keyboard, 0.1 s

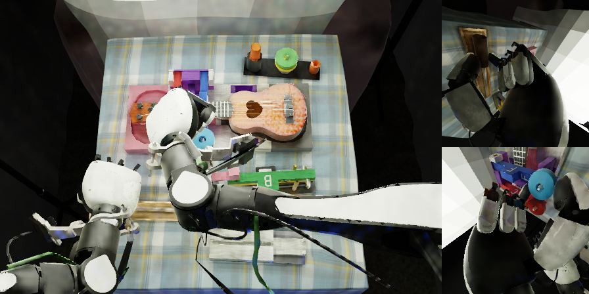R -58 781 300, 1 100 4, 38 4 -92, 41, tips 40 108 71, 45 44 84, 26 79 3, 39 82 -12, 57 74 -22. L -223 853 196, -1 100 0, 7 0 100, 16, tips 24 -93 79, 24 -53 84, 19 -76 14, 35 -76 4, 52 -75 -7. Camera 869, -3 94 34, 100 3 0

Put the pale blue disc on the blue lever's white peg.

R> z14 thumb 0 1 0 index 0 -1 0 L> a1 z14 thumb 0 -2 1
